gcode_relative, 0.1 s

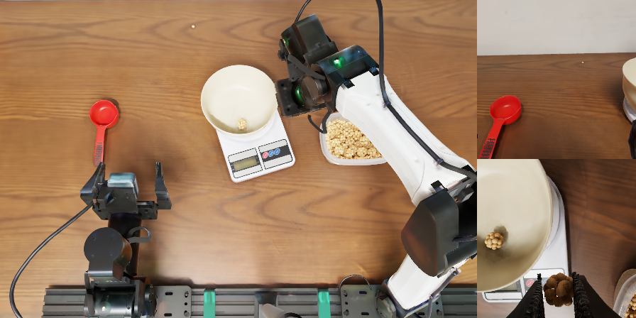R 387 -54 159, 28 17 -95, 27 -96 -9, 22. L 243 255 170, 99 2 -14, 1 -100 -3, 97. Camera 30 51 883, 31 0 -95, -1 -100 -1

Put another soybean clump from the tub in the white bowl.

T1 G91 G1 X5.3 Y14.8 Z1.2 A-0.3 B1.0 C0.0 S19.8
